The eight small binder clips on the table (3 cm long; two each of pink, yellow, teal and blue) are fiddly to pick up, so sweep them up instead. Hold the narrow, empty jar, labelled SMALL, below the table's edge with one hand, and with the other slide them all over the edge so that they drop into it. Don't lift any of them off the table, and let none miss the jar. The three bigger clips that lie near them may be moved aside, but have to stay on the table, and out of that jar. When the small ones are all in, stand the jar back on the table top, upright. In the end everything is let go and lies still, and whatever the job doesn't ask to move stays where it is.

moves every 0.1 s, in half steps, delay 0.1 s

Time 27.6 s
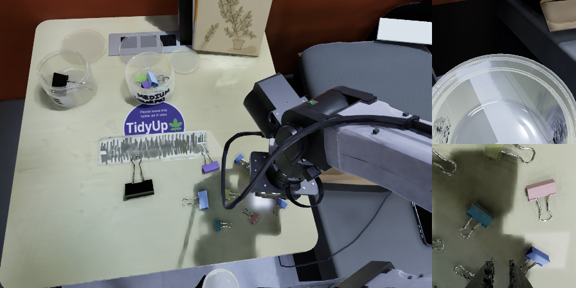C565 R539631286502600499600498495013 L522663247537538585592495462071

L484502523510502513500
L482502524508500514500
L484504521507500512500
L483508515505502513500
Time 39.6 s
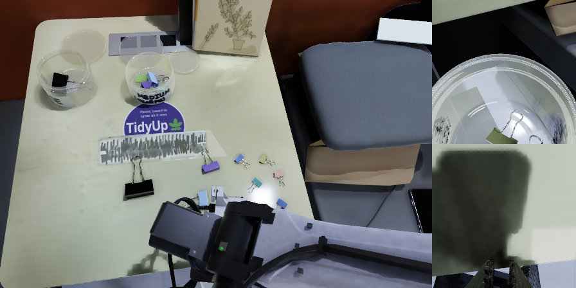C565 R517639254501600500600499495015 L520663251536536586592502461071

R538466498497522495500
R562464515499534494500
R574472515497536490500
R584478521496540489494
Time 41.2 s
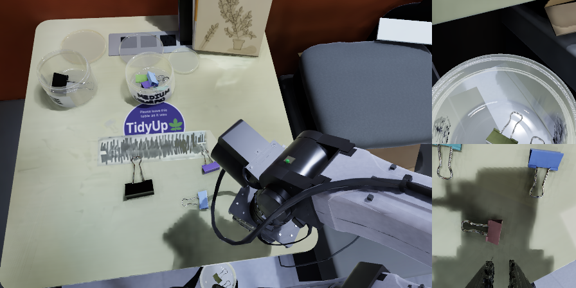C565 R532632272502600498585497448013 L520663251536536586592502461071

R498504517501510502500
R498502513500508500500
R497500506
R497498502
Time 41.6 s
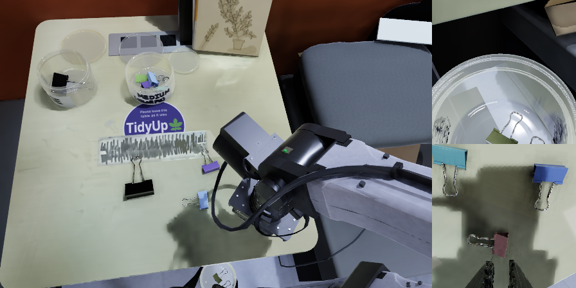C565 R532633275502600498583497445013 L520663251536536586592502461071

hold
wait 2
R508504514
R519508528
R531524526496502498500
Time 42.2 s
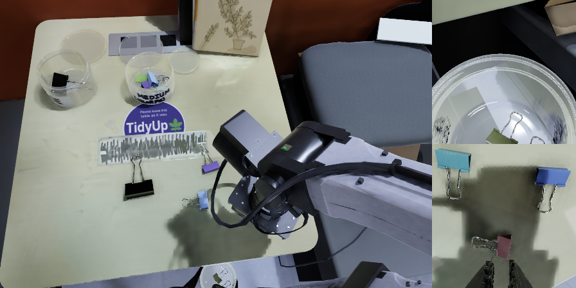C565 R532633276502600498582497443013 L520663251536536586592502461071

R537538516495498496500
R522540499496490498500
R512542484496486498500
R505536476496488498500
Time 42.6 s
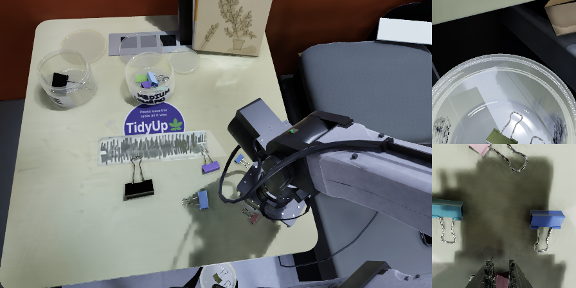C565 R536637280503600497580496441013 L520663251536536586592502461071

R502530476496492498500
R493514472501494502500
R485504467505494504500
R485504442499496503500
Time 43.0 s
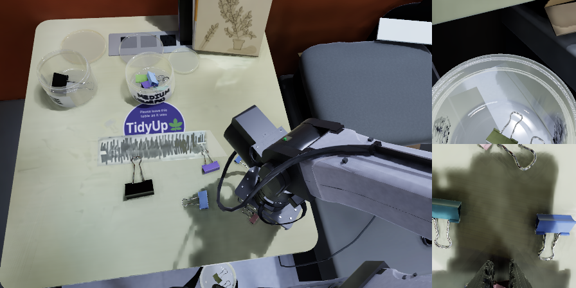C565 R534639279503600499583497444013 L520663251536536586592502461071

R492504423494500497500
R488506417493504495500
R485506411493506495500
R476498415495508499500
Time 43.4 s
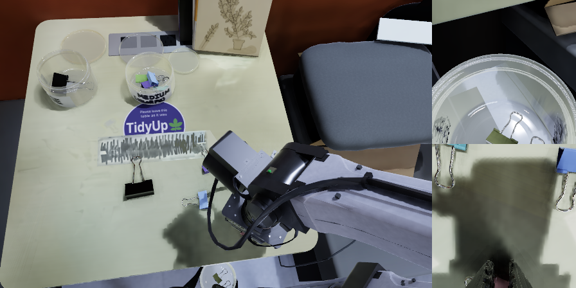C565 R528639270502600500586498448013 L520663251536536586592502461071

R466488422496510500500
R482490446496512500500
R492500447494514494500
R494508443493512488500
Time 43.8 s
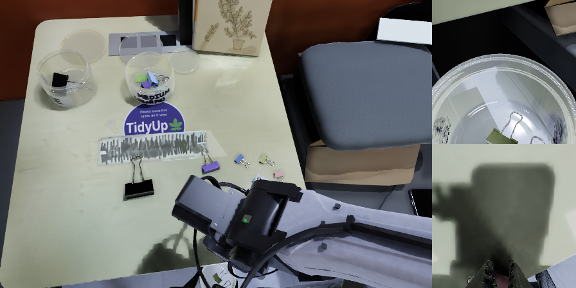C565 R522638261501600500586499448013 L520663251536536586592502461071

R481508444495508491500
R472506456497508499500
R490488471498508501506
R504472479498508501506
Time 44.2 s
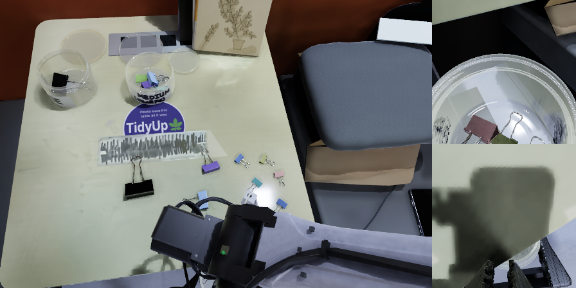C565 R518639255502600500584498447015 L520663251536536586592502461071

R536468498496510498500
R568470509494514494500
R587478514492514491500
R603486518492510486494
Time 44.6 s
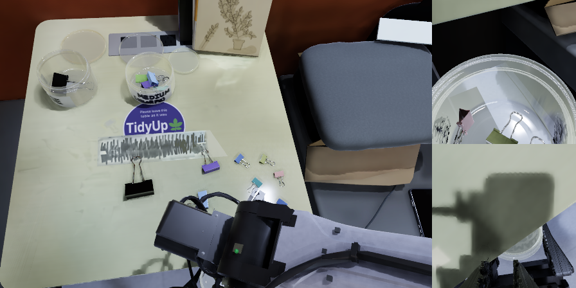C565 R520633258498600502579502439018 L520663251536536586592502461071

R611492516489504485494
R590496503490498487500
R586498505489496490500
R588502509489496490500
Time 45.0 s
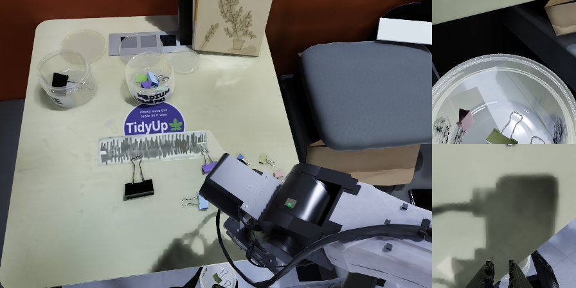C565 R530631265500600501575501433013 L520663251536536586592502461071

R576504504489498490500
R560506511492494493500
R545506518493490495500
R541506531495494499500
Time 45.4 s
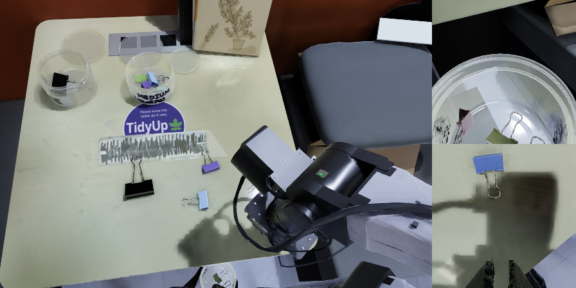C565 R539630271501600500570499429013 L520663251536536586592502461071

R529506525496492498500
R515504526498490501500
R507502528501492502500
R504504527501494502500
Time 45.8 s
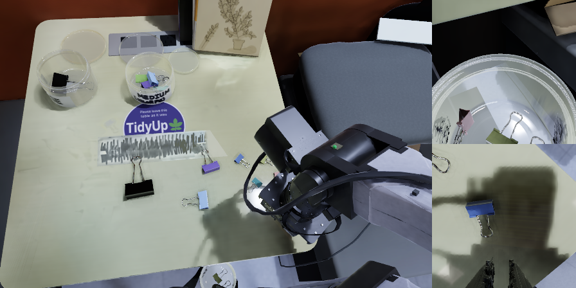C565 R544632276503600498570497428013 L520663251536536586592502461071

R502504524501494502500
R503504521
R504504519502496503500
R504504519
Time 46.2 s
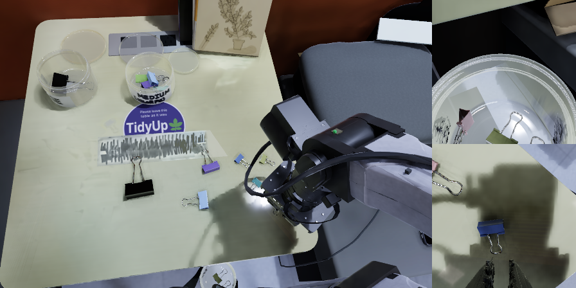C565 R544632279503600498570496428013 L520663251536536586592502461071

R501504518
R499502514501496502500
R499500510
R499500505
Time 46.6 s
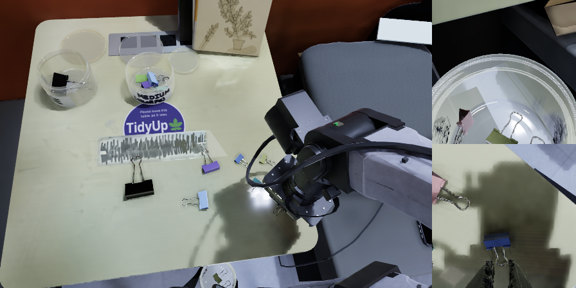C565 R545633281502600498569497428013 L520663251536536586592502461071

hold
hold
hold
R512504512
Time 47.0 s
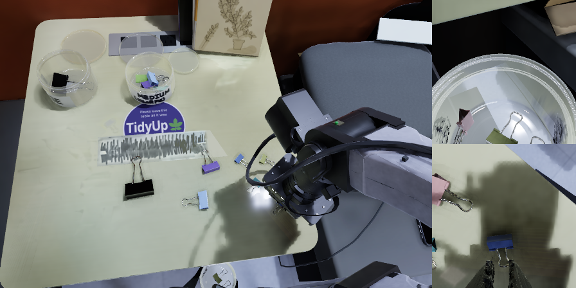C565 R545633281502600499570497428013 L520663251536536586592502461071

R523508524
R533524518494498501500
R534536506491494501500
R516538495494490501500
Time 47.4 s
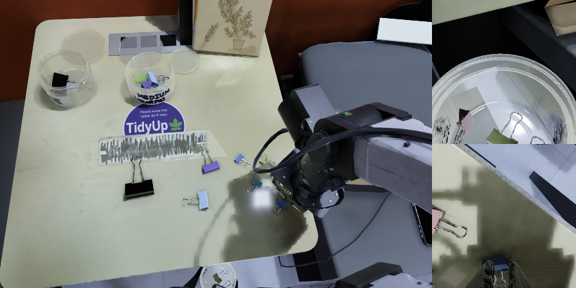C565 R550635284503600497568496427013 L520663251536536586592502461071

R499538487497486502500
R487524482502488503500
R483512482505492504500
R476508475505496504500
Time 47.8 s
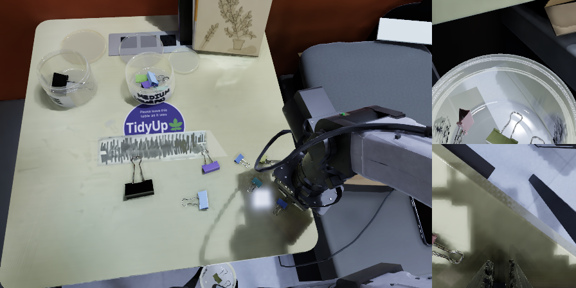C565 R550638285502600497571496430013 L520663251536536586592502461071

R472506463
R471506438497502502500
R471506419492504498500
R464506410491508496500
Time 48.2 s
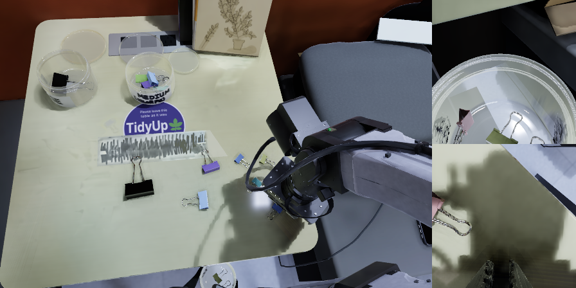C565 R544639281501600500575499434013 L520663251536536586592502461071

R460506403491510496500
R453498412492512498500
R450490423496516500500
R467490443496518500500
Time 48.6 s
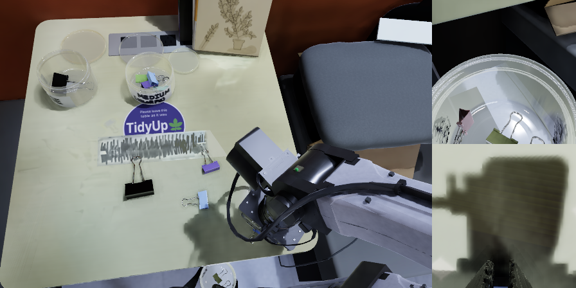C565 R535638271501600500577499437013 L520663251536536586592502461071

R463498445497518499500
R454506446496516498500
R458506453496512498500
R458506455497514499500
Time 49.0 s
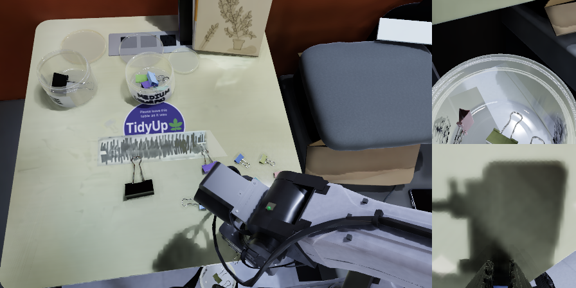C565 R526639262502600499577498436013 L520663251536536586592502461071

R456504452500512500500
R455504447498502501500
R462504455497494499500
R487486470497498499506
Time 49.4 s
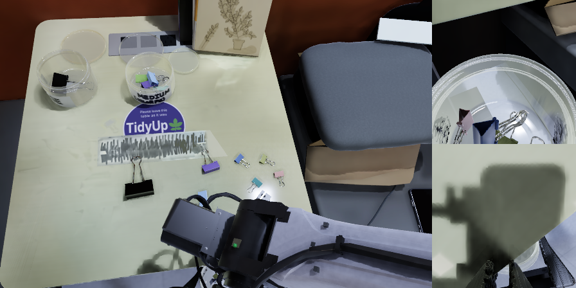C565 R519639256501600500578499437013 L520663251536536586592502461071

R503470477497502499506
R526462508497500499500
R545456534496498498500
R552462541497494495500
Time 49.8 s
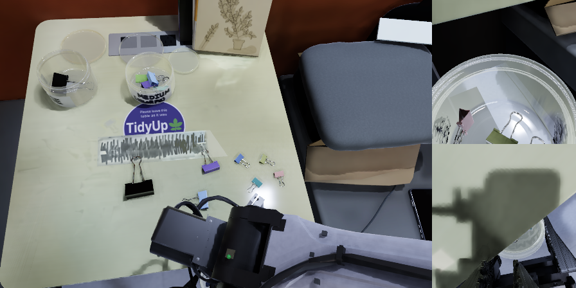C565 R518635257499600500577501436018 L520663251536536586592502461071

R557470546496484493494
R558474547496476493494
R550478538497478495500
R550488538493472492500
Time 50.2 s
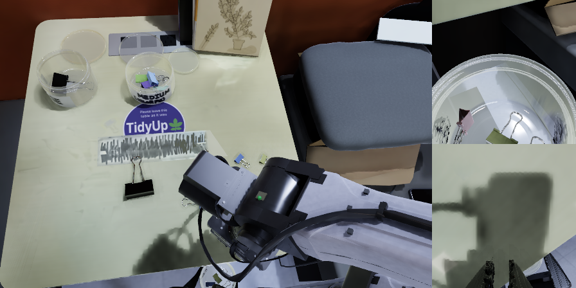C565 R524632267500600500578500437013 L520663251536536586592502461071

R554496540489470490500
R547500533489474490500
R536502537492474493500
R526502540496472498500
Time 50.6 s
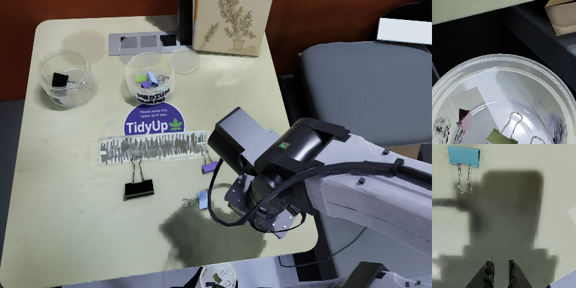C565 R530631276502600499582498443013 L520663251536536586592502461071

R521498548498476501500
R513500539501480502500
R503502533501480502500
R499504531501482502500
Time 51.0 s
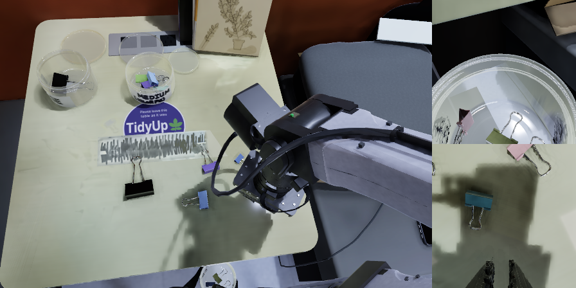C565 R534631283502600498587497450013 L520663251536536586592502461071

R499506531500486500500
R499506526501488502500
R499504522501490502500
R499504519501492502500
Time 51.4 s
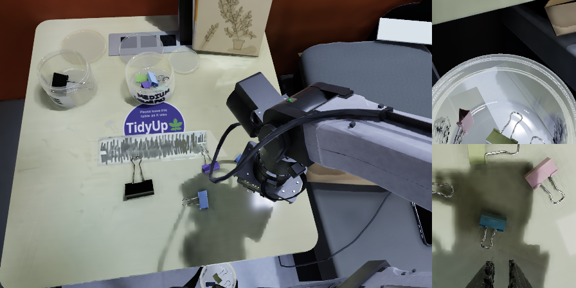C565 R534632288502600498589497455013 L520663251536536586592502461071

R499504519500492500500
R497504518498492501500
R497504515498494501500
R499502510
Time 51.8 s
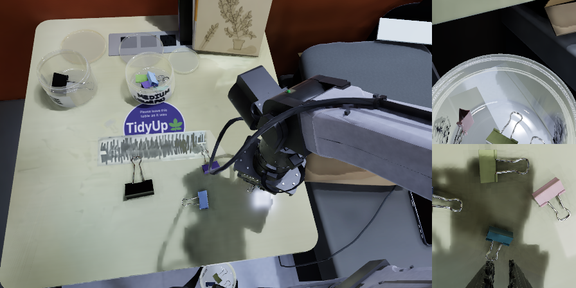C565 R534633290502600498590497458013 L520663251536536586592502461071

hold
hold
hold
hold
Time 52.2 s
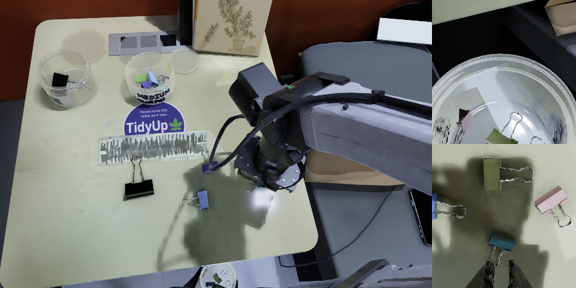C565 R534633291502600498591497459013 L520663251536536586592502461071

R505506516
R514510531
R517520541
R516524539
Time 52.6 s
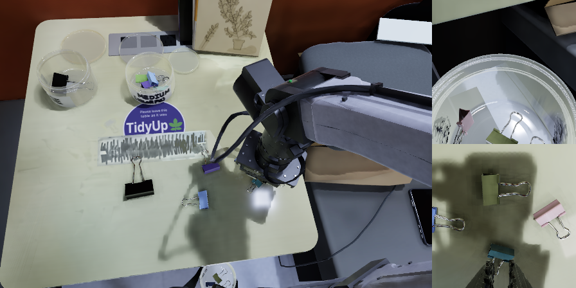C565 R536634294502600497591497458013 L520663251536536586592502461071

R508534509498494501500
R502540483496492498500
R493522476501494502500
R495508475505496504500
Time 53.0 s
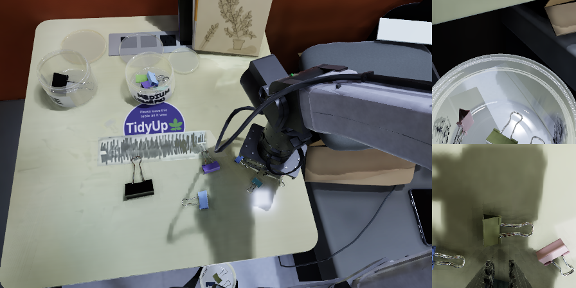C565 R537638298502600498591498458013 L520663251536536586592502461071

R490502467505498504500
R486498460505498504500
R480500442
R481500435
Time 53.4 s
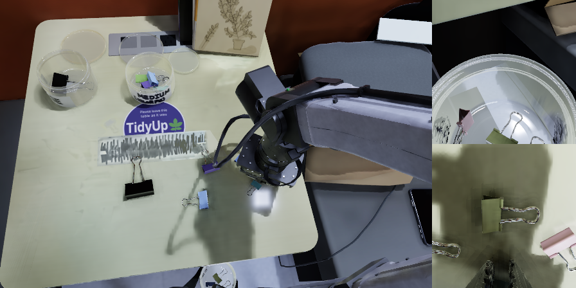C565 R535639293501600499593499462013 L520663251536536586592502461071

R475500422
R475502413500508500500
R473502409500510500500
R477502409500512500500
